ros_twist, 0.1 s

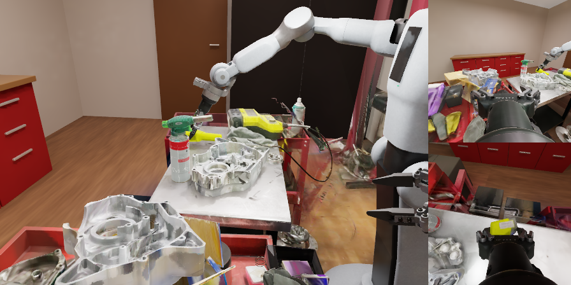R 760 -278 54, 46 8 -88, 18 -98 0, 81. L 298 465 263, 89 -37 -27, -38 -93 2, 102. Camera 492 908 531, 12 -91 -39, -99 -13 0

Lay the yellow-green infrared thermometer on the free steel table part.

right_twist: {linear: {x: 0.013, y: -0.257, z: 0.003}, angular: {x: -0.01, y: 0.02, z: -0.67}}
right_gripper: {position: 0.040}
left_twist: {linear: {x: 0.000, y: 0.000, z: 0.000}, angular: {x: 0.00, y: 0.00, z: 0.00}}
left_gripper: {position: 0.102}
